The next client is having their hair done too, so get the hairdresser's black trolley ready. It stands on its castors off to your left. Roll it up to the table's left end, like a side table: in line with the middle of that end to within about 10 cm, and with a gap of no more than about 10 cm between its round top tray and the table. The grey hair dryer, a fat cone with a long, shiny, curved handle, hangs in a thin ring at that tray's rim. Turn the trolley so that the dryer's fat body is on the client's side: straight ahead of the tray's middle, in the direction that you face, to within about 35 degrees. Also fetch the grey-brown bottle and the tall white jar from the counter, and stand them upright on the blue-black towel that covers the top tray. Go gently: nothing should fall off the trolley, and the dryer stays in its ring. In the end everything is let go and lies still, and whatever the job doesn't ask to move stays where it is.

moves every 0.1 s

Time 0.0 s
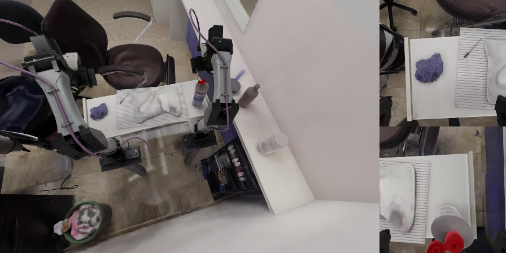C566 R534648396488589544597501525090 L400646360486587547597502525090

R506498498503503500500 L492503499501496501500
R512497495505507499500 L484507498502491502500
R522494491509512499500 L472511496503485504500
R530489489513517498500 L462512494505480505500
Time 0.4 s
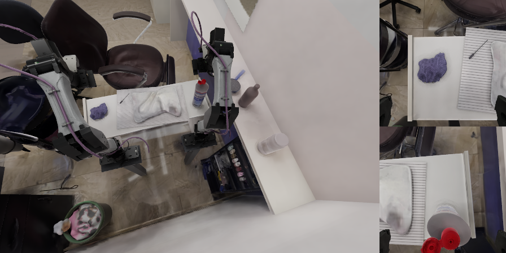C566 R537648394491587548598500520090 L395650360482587546595503532090

R535486488516520498500 L456511494506477507500
R535486489517521498500 L454510495507475508500
R536486491517521498500 L454509497508475509500
R536486492517521498500 L453508497508474509500
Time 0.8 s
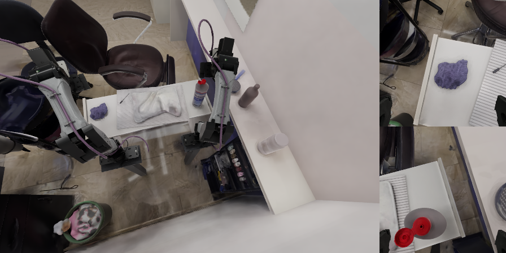C566 R548645389504579562600496498090 L383656357467584543585507552090

R536486493517521498500 L452507496508474509500
R536485492518521498500 L451506496509474509500
R536486492518521497500 L450508495508473509500
R537486491518521497500 L450511495507473509500
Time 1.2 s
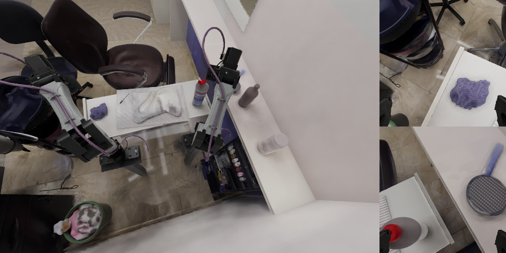C566 R559643384520568570597496476090 L370660355452579537569509572090

R536490490518521496500 L450512496507473509500
R536492488518521495500 L450511495507473509500
R535497485518521493500 L449510493508473509500
R536498483519521492500 L449509493508473510500
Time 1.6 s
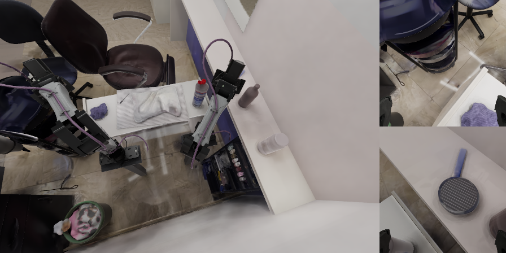C566 R569645378539556573589497455090 L357666354439575527550509586090

R535502482518520490500 L450510492507472510500
R534504482518519489500 L450511492507472510500
R532505481517518488500 L451511491507472509500
R529502482516516488500 L453509489507473509500
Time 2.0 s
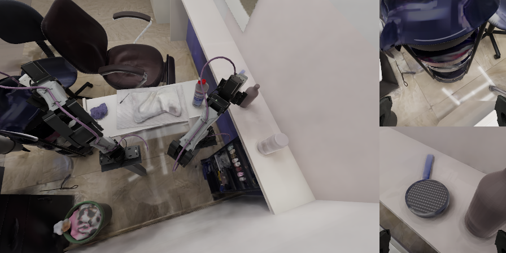C566 R579652371558544569578497437090 L344673353430570514527508596090

R521495488513512490500 L465504491506479508500
R517493491512509490500 L469498493506482509500
R515493492511508491500 L471494494506484509500
R515496490510508492500 L472495494505484508500
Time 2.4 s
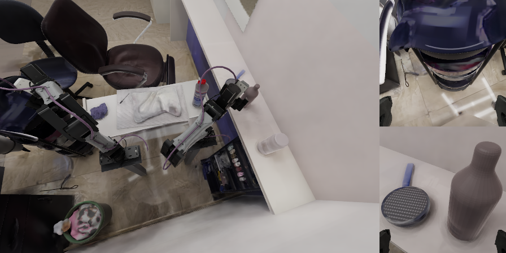C566 R584655366568534565570498428090 L337676351425566505512505599090

R513496492509507493500 L474496494504486506500
R509493495508505493500 L479494495503488506500
R506493497508503494500 L482493495503490506500
R506492496507503494500 L483494495503490505500
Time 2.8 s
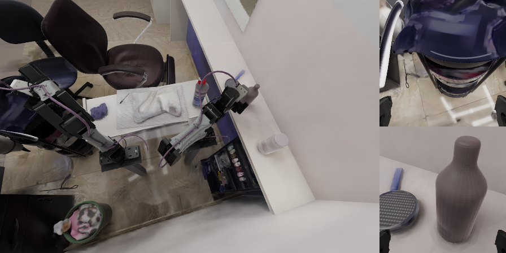C566 R587657364573529562565498424090 L332677350423564500503503600090

R507493495507504495500 L483495495502491505500
R506494496506503495500 L483496495502491504500
R506495497506503495500 L484496495502491504500
R504494498506502496500 L487494495502493504500
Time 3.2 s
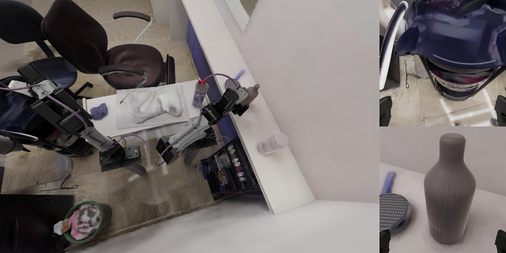C566 R589658362576525559562498421090 L329678350423563497498502600090

R502492500505501496500 L490493496501494504500
R501490501504500497500 L492493496501495503500
R501490501504500497500 L493494496500496503500
R500491500504500497500 L493494497500496503500
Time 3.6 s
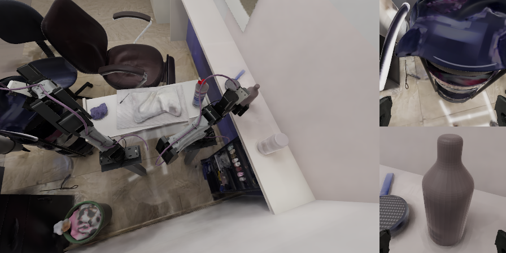C566 R590658362577524559561499421090 L329678350422563496496502600090

R500491501504500497500 L493494497500496503500
R500493500503500498500 L494495497500497502500
R500496501 L496497497
R500499500 L498499498
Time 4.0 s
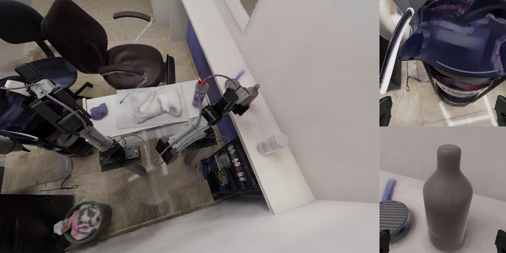C566 R590656362577521560561500421090 L327677349421561494494501600090

hold
hold
hold
hold
R504509502501500499500 L499504501504498501500
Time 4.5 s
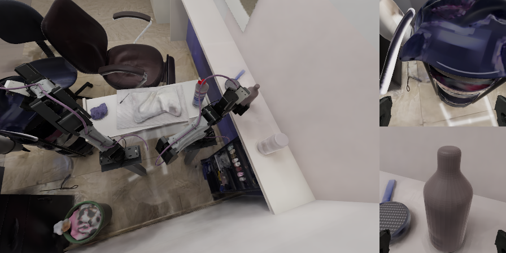C566 R590656362577520560561500421090 L327677349421561494493501600090

R508517504502501497500 L498507500507495503500
R512524506503501496500 L495513500512491505500
R513522507504501494500 L495520497515488506500
R515515508506501491500 L494526496517485506500
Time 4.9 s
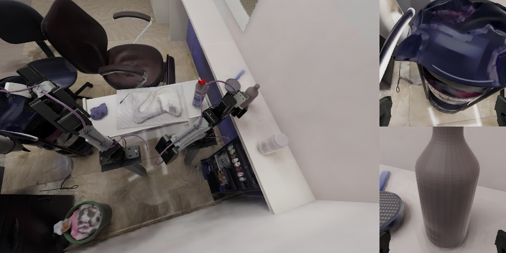C566 R593667364578519560561500421090 L325679349418557494485490598090

R517511509507501490500 L493526496519484507500
R518506510506501491500 L492522496520483509500
R517500510506501491500 L492520495521483509500
R517492511506500491500 L492520495521483509500
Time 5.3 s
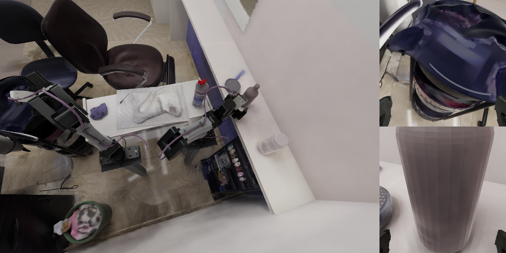C566 R598676367579517559560500420090 L323686349416553491471471591090

R517489511506500491500 L492520495521483510500
R517488512505500492500 L492521495521483509500
R516488512505500492500 L493522494521483509500
R516488512505500492500 L493521494521483509500
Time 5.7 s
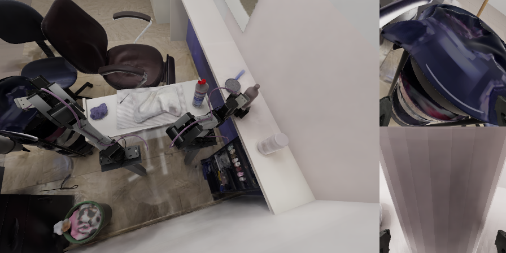C566 R603678370579514559560500420090 L319692349413548487461450578090

R516488512505500493500 L494521493521482509500
R511486508504500493500 L494522493521482509500
R506483505504500493500 L495522493520483509500
R503483503504500494500 L495522493520483509500
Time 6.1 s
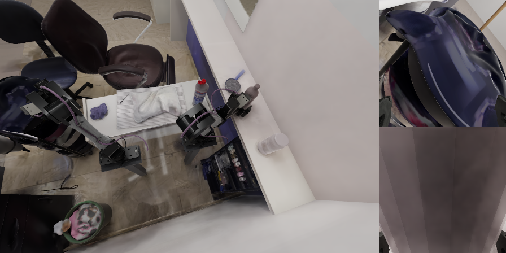C566 R606678372579511560560500420090 L317699348412543481454433559090

R502488502502500496500 L495521493520483510500
R502493502 L494523494520483510500
R502496502 L493524495521483511500
R502496502 L491527497521483512500
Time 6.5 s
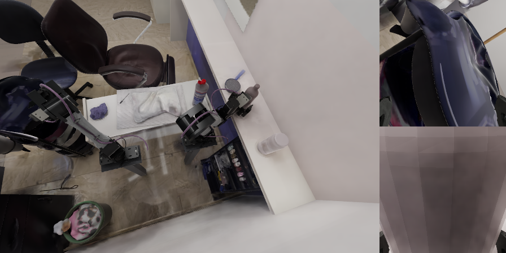C566 R606676373580509560560500420090 L315708347412540474453420537090

R502496501 L492527498519484513500
R502496501 L495520498514488510500
R502497501 L497516498512490509500
L497511499511492509500
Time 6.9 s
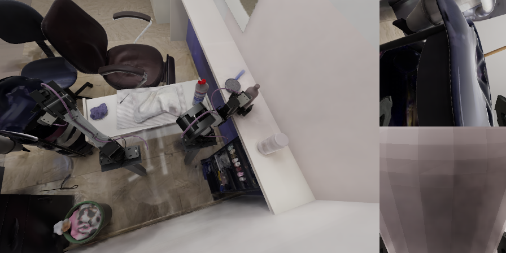C566 R606675373580508560560500420090 L312715347412536468457412519090

L497512500509493508500
L499515499507494506500
L501514499505495504500
L501511500504496503500
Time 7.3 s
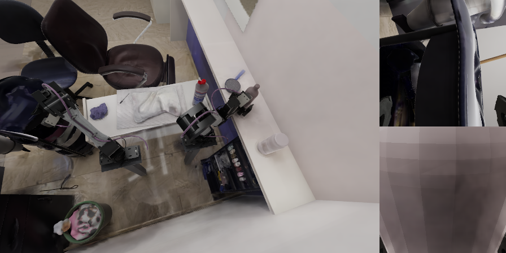C566 R606675373580508560560500420090 L311719347412532465463408509090

L501510500504496503500
L501511500503497503500
L502513499503497502500
L503512499
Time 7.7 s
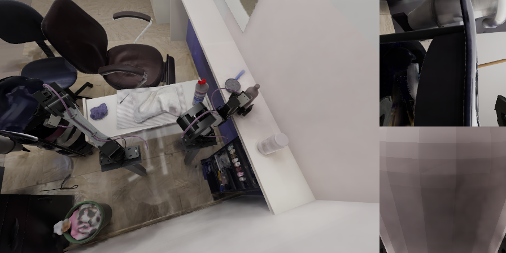C566 R606675373580508560560500420090 L310721347412531464466406503090

L503508499
L503505500
L504504500
L504505500
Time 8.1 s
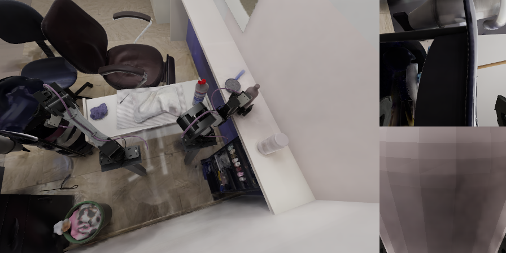C566 R606675373580508560560500420090 L310721347412530463467406501090

L504505499
L503505499
L503505499
L503504499
L503503499
L503503499
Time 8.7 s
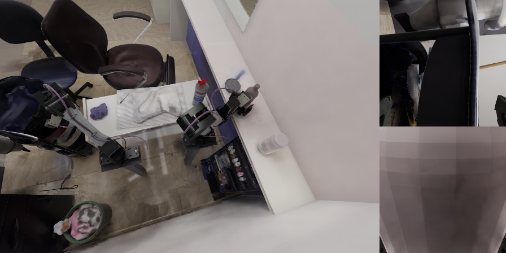C566 R606675373580508560560500420090 L310722346412530463467406502090

L502502499
L502501500
hold
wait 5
L493500505500498502500
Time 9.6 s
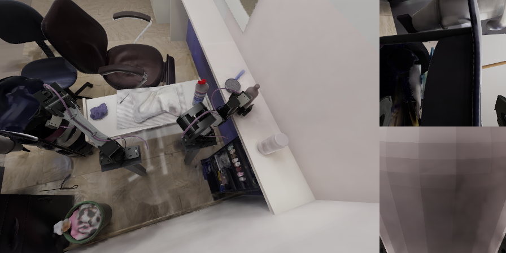C566 R606675373580508560560500420090 L311723346413531463466406502090

L487501509500497504500
L481501514500496505500
L481501514500495505500
L486498509500496504500
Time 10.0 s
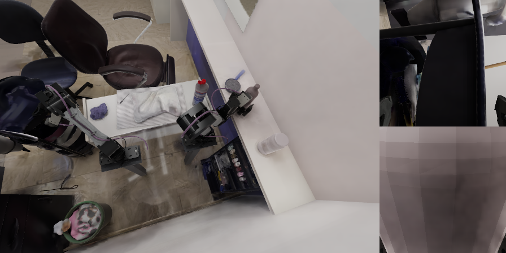C566 R606675373580508560560500420090 L306724350413527460469405502090

L488498507500497504500
L490499506500497503500
L488499507500498503500
L491498506
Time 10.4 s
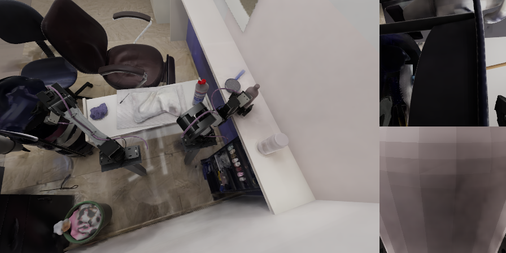C566 R606675373580508560560500420090 L303724352413525458472404501090

L492498506
L491498506500498502500
L490499507
L490500507
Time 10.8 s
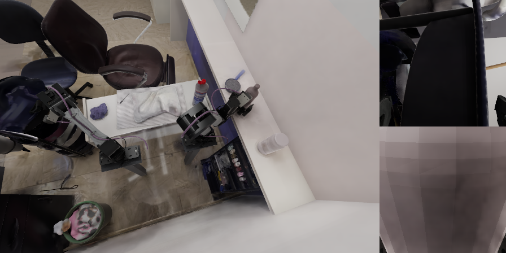C566 R606675373580508560560500420090 L301724353413524456473404501090

L493500505
L495500504
L497499502
R500500500500500500468 L497499502501499501460
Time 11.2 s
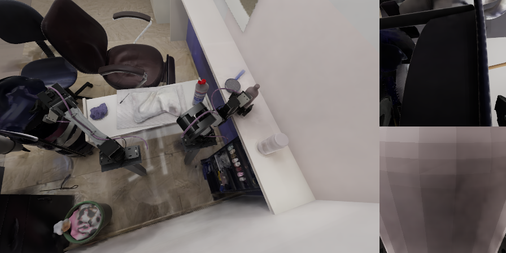C566 R606675373580508560560500420083 L300725353413524456473404502081

R500500500500500500468 L497498503501499501460
R500500500500500500482 L497498503501500502460
R500500500500500500492 L497498502501500502460
R500500500500500500492 L497497502501500502460
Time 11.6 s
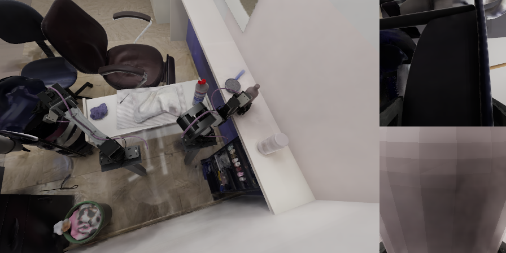C566 R606675373580508560560500420066 L300725354414524456472404502069

R500500500500500500492 L497498502501500502460
L497498502
L498498501
L499498501
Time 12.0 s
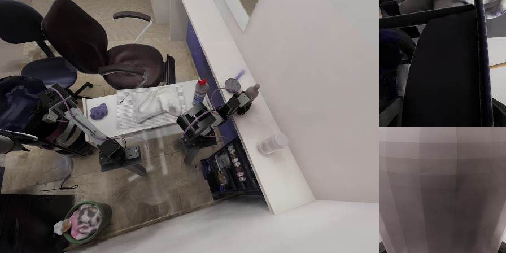C566 R606675373580508560560500420066 L300725354414524456472404502069

L499498500
L499498500
L499498500
L500498500
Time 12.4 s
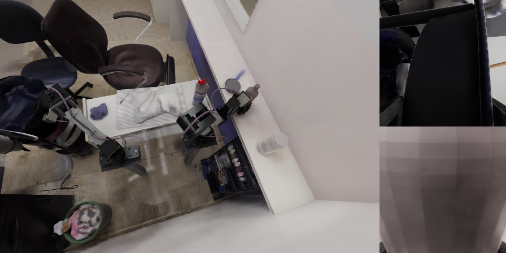C566 R606675373580508560560500420066 L300725354413524456473404502069

L500498499
L500498499
L500498499
L500498499
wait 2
L500498499501499501522
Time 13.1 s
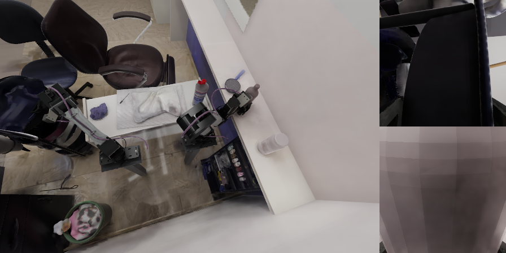C566 R606675373580508560560500420066 L300725354413523456473404502069

L500498499501499501522
L500498499501499501520
L501504500499501497500
L502507500498502495500
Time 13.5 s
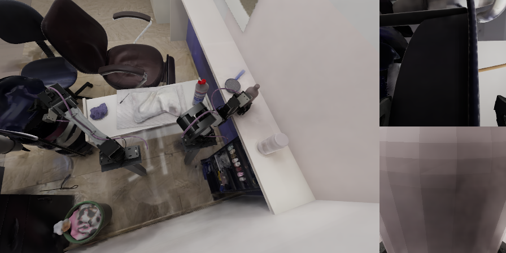C566 R606675373580508560560500420066 L299723354413520455478402498089

L502507501497502495500
L502507510497503495500
L502506517498504496500
L501504518499504498500
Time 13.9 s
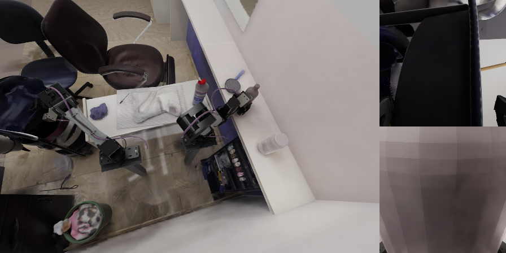C566 R606675373580508560560500420066 L299723356413521455476403500089

L501505519499504498500
L499507517499504498500
L498506516500503498500
L499506512499503498500
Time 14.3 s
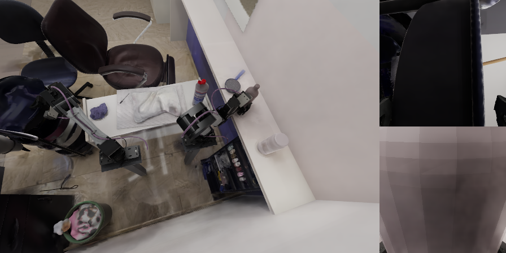C566 R606675373580508560560500420066 L299723360413521456476403501089

L498505511500503499500
L496504513501503499500
L495503514501503499500
L494503517502504499500
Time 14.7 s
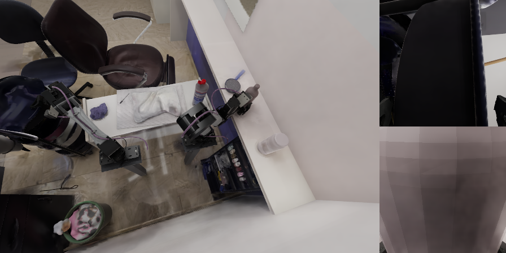C566 R606675373580508560560500420066 L299724361413521454475403503089

L494503517502505500500
L495503516503505500500
L496503514504506500500
L498503510502504499460
